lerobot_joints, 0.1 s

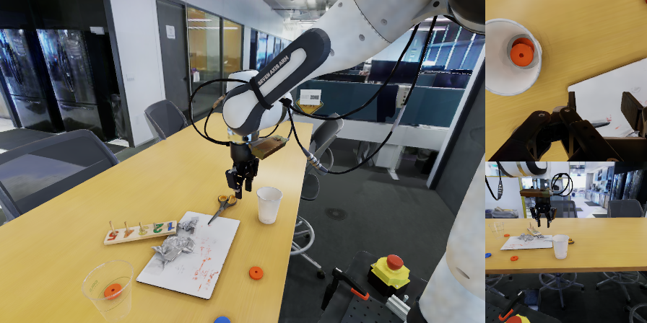R joints -11 5 9 -128 -1 130 -9, 518 -22 153, -7 1 -100, -12 99 2, 50. Camera 115 451 547, 59 -68 -42, -74 -67 3
{"j1.pos": -11.5, "j2.pos": 5.0, "j3.pos": 9.0, "j4.pos": -128.1, "j5.pos": -1.0, "j6.pos": 129.9, "j7.pos": -9.2, "grip.pos": 57}

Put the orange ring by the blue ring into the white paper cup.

{"j1.pos": -8.7, "j2.pos": 9.9, "j3.pos": 10.6, "j4.pos": -121.3, "j5.pos": -1.9, "j6.pos": 124.3, "j7.pos": -1.6, "grip.pos": 100}
